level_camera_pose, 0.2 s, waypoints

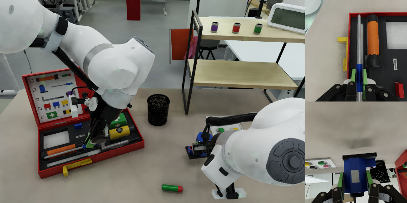R 175 498 434, -13 71 69, -98 -1 -17, 47. L -178 514 447, -48 85 -21, -39 0 92, 12. Camera 582, 2 61 79, 100 -3 0
R544624359487571569402499483047 L456629362452585479461500592012

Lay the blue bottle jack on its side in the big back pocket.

R536622360487574566401496485006 L455634362452585479460501592000
